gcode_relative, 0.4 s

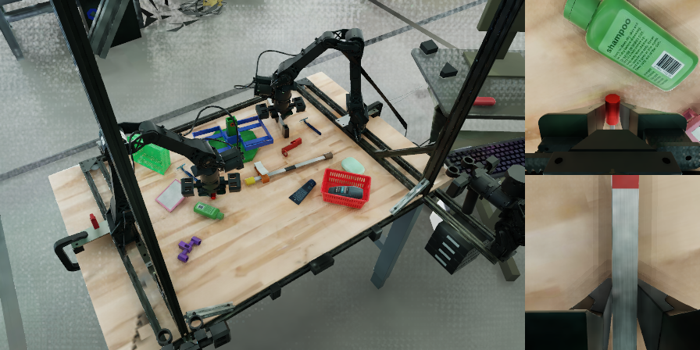R 208 -239 15, 19 -5 -98, -26 -97 0, 14. L 8 157 13, 23 -12 -97, 43 90 0, 15. Camera -791 462 1036, 57 -36 -74, -53 -85 0

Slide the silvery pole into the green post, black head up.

T1 G91 G1 X-0.6 Y-0.5 Z32.7 A0.0 B0.0 C0.0 S0.0
T2 G91 G1 X0.4 Y-0.7 Z33.5 A0.4 B-0.3 C0.0 S0.0
